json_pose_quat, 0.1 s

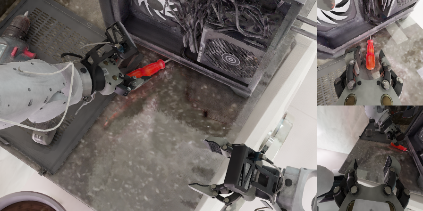R 346 2 127, 15 95 -27, 99 -15 0, 81. L 553 159 44, 56 -64 -53, -75 -66 0, 49. Camera 184 48 861, 33 6 -94, 18 -98 0
{"right": {"position": [0.346, 0.002, 0.127], "rotation": [0.394, -0.604, -0.518, -0.460], "gripper": 0.081}, "left": {"position": [0.553, 0.159, 0.044], "rotation": [0.202, 0.795, -0.362, 0.443], "gripper": 0.049}}

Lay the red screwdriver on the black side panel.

{"right": {"position": [0.346, 0.002, 0.126], "rotation": [0.395, -0.603, -0.518, -0.460], "gripper": 0.082}, "left": {"position": [0.554, 0.157, 0.038], "rotation": [0.203, 0.793, -0.361, 0.448], "gripper": 0.047}}
